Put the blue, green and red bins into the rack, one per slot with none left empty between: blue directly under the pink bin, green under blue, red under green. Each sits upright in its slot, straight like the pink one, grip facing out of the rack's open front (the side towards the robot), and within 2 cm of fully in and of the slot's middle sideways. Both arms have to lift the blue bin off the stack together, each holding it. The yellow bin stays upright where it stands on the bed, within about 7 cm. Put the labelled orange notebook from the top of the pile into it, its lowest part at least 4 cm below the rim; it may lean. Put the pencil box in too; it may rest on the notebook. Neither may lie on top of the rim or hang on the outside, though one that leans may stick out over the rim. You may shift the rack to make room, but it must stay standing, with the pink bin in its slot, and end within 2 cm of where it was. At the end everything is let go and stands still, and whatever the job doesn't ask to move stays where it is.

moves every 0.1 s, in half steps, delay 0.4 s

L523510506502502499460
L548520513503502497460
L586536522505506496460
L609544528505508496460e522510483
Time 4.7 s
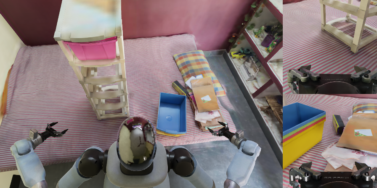C559 R643785356461557572588499548103e613741232 L361787351542560568586498449104e387742230

L626546531507510496460e526514484
L634548529507510494460
L636550530507508494464
L635544532507508494477
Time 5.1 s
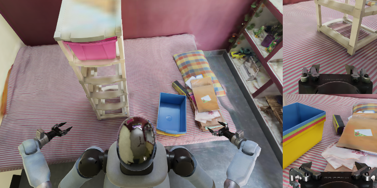C559 R643785356461557572588499548103e613741232 L372791355544558569585499447057e391745229

L635542532508508493492
L635542532509508495500
L637542532507508496500
L637538532507508494500
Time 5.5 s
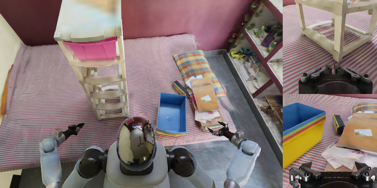C559 R643785356461557572588499548103e613741232 L396801361549553569582498443004e397750227

L633534531507508494500
L628534530507506494500
L604524525507504496500
L580518518505504496500
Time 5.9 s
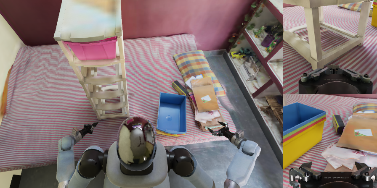C559 R643785356461557572588499548103e613741232 L422811367554548569579499439000e405758229

L538508509
L514502504
hold
hold
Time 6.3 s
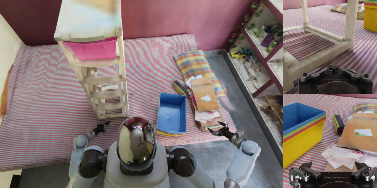C559 R643785356461557572588499548103e613741232 L444817372557544569577499436000e412765232

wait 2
L498500509
L498500520
L497500530
L496500535
L496498541
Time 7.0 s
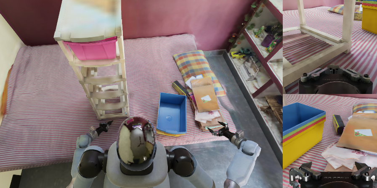C559 R643785356461557572588499548103e613741232 L448817373558543569577499436000e414766233

L496500543
L496500549
L490498557
L486496565
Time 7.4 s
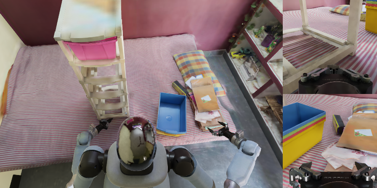C559 R643785356461557572588499548103e613741232 L447817379558543569577499436000e413769239

L485496567
L485496569
L485498569
L487498569
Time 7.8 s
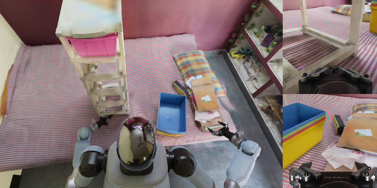C559 R643785356461557572588499548103e613741232 L447818388559543568576499435000e411772248

L487498569
L485498567
L485498567
L486498565
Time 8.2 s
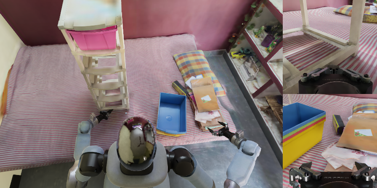C559 R643785356461557572588499548103e613741232 L445817401559543569576499435000e410775259

L487498560
L489498547
L490498536
L494498521
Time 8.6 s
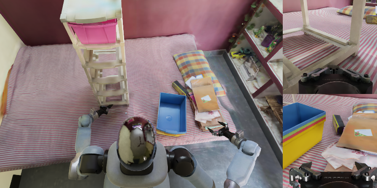C559 R643785356461557572588499548103e613741232 L443817413559543569576499435000e410776271

L495498510
L497498505
L497498505
L497498503
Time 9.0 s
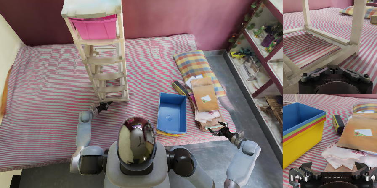C559 R643785356461557572588499548103e613741232 L442817421559543569576499435000e410776279

L497498503
L497498503
hold
R495494525494496495460 L515494487501498498500
R488490550489492491460 L529490470503498495500
R470484588482484480460 L568482455502498485500
R455492608473478473460e587420589 L592476451499496477500
R437496609471472465467e591398606 L620466462495498470531
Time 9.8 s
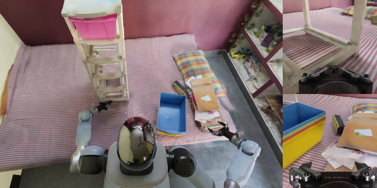C559 R643785356461558571588499548099e614740234 L442817421558543569577499436000e410776279

R429508597470470461479 L625460473492500467531
R428516574470470457492 L631452484484508469525
R433514562472468456500 L630452488475516472508
R439516541476466455500 L624436494469522480500e486498565
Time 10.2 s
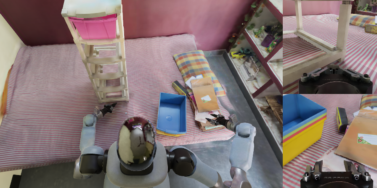C559 R637783374464574557581494558046e627728248 L456814414561536570578490438002e417779271

R454514528479466452500 L619432493461524487500e451484588
R460512514482464453500 L612430485456522499500
R469510507484462453500 L615426478456518505500
R477504501489460455500 L617442450445508519500e306318694
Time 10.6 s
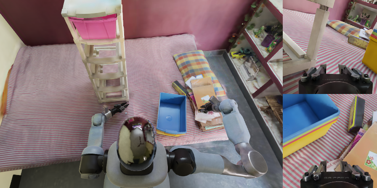C559 R624785390480592535564485575032e638702273 L481806410572533561569464437030e424781274

R479496498494458458500 L630446425433502528500e367312711
R481490493497456461500 L634450403430488538500e446354694
R479484492499452463500e474446525 L634454384432478545500e517392687
R479480485502450466500e481450506 L640464362440468551500e578426677
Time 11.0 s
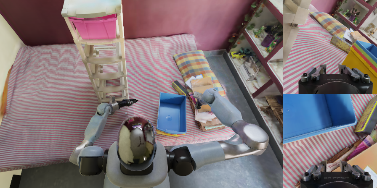C559 R617786394506597523536477590032e635678295 L500790411580538546560447440030e406771293

R477478480503448470500 L646468345448464555500e638450676
R475478472505448474500 L630484342460466554500e655458654
R472476471507446475500 L609494350469472549500e657458632
R470478463508444479500 L572500384481486535500e604454596
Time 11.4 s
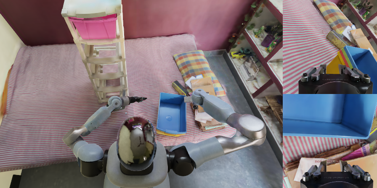C559 R615783394526593527498473596032e630668301 L518779409573554542568440459030e399757316

R470480457507444483500 L536496439494500516500e539456553
R470484448507444489500e495464414 L500500492
R473486445508444491500e478442419
R474494441505444496500 Le484466517
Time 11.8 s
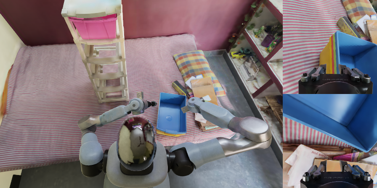C559 R611778390531585543456473586032e629660295 L537776391549577542587452486030e417751337

R477502436503444497500 Le482456522
R477510432500446500500
R470518430497448505500
R477516444497460505500 Le489472512
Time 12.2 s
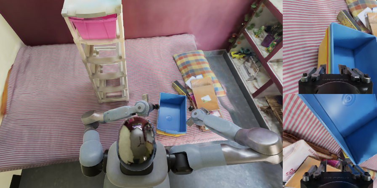C559 R605775381516580558423473558032e626652281 L540776387545579541589456486030e421746343

R485514457497472505500 Le488464516
R493506477499486502500
R504502493
hold
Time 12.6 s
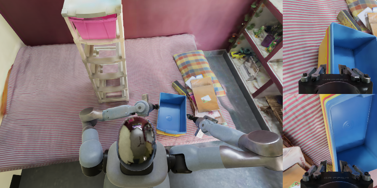C559 R597777368490579561407471523032e619641275 L540776387545579541589456486030e419740346

hold
hold
R498508507 L505510503
R496516514 L510520505
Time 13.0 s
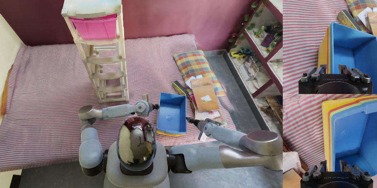C559 R596778364483579559406469515032e618640275 L540776387545579541589457486030e418736348

R491526517 L514530511499498498500
R490530522 L517534514e508496506
R491526517 L512530511e507488508
R496518514 L507518510
R498510507500498500468 L506510505501500502469
R499506502500498500468 L503504503500500500469
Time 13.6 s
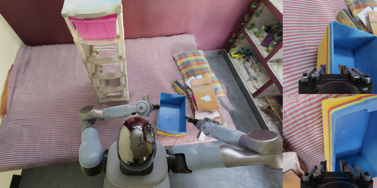C559 R595781367484579559406470515032e621643277 L542780388546579541588455487030e419737347

R498504501498500501479 L503502503500500500479
R500504500498500501492 L501500504500500500491
R499504498500500500492 L501500502500500500491
R499504496501500502492 L500500500500500500491
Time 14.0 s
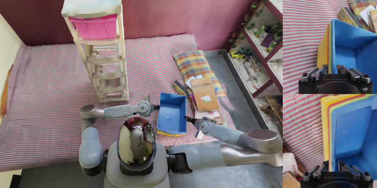C559 R594784369483579559406470514015e624648279 L543783389545579541589456487015e420736348

R499504496
R498502499
R498502499
R498502499
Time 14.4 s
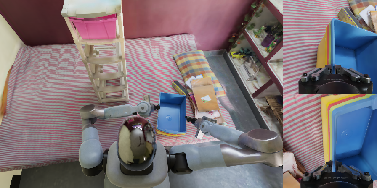C559 R594784370483579559406470514009e624648279 L543783390546579541589456487009e420736348

R499504496
R499504496
R498494499 L501492502
R498486499 L501484502
R499460498 L501456502
R498438499 L501434502
R498410501 L501406504
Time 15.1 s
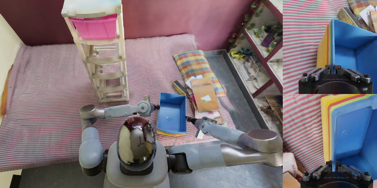C559 R594784370483579559406469514009e624647279 L543783390546579540589456487009e420736349

R500394500 L501392504e505428532
R501386504 L502382506e504412534
R499388504 L500380508
R499410504 L500404506
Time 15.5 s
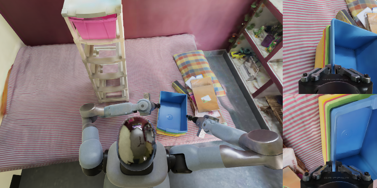C559 R594775369483580558406469514009e618640275 L543775389545580540589456488009e421732351

R501432504 L502426506
R500466500 L501462504e495450510
R501486502 L502482506e492460507
L499494504
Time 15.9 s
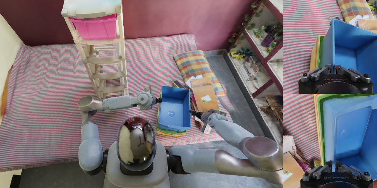C559 R594754369482580558406469514009e604628264 L543754389545580540589456488009e422719356

hold
hold
hold
hold
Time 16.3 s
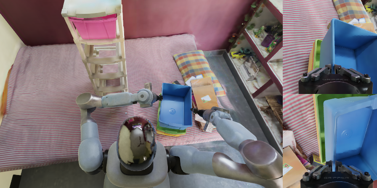C559 R594748369483579558406469514009e599625260 L543747389545579540589456487009e422712358

L500498500502500499522
L500498500500500500522
L487484491502500499519e481466499
L476472484504500499506e467456495
L448468493520496496500
L430476496529494491500
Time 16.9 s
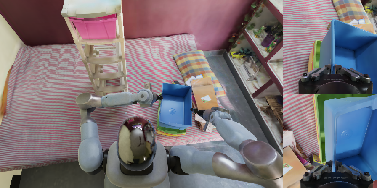C559 R594748369483579558406469514009e599625260 L543747390546579541589456487018e421711357

R485486505 L402500502535492485513
R467474508 L388518511540490480513
R434454511500496500492 L373538501533492478510
R416444513498492501492 L370542491526496475500
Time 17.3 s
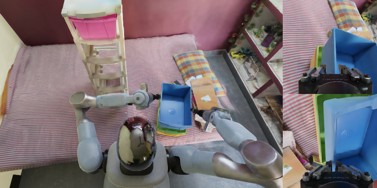C559 R593748369483579558406469514009e599625259 L536740390547573550588454486030e412706354

R400432513499490498492 L362546487517496472500
R395428513499492498492 L363550481512498469500
R392426508500490500492 L361544475508498470500e415462294
R395426506500490500492e454488472 L357542470505498474500e445438318
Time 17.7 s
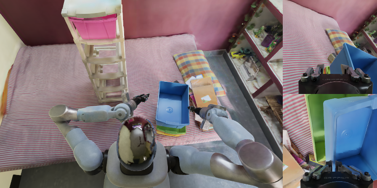C559 R585742370482580558406469514009e594623258 L513740395553547571580445477042e385713332

R397424504501490498492e460494470 L357524470503496476500
R395420504501490498492 L357518468502496479500
R397418504502490499492 L361500467501496481500
R401418505504490499492e486502481 L359492467499494484500
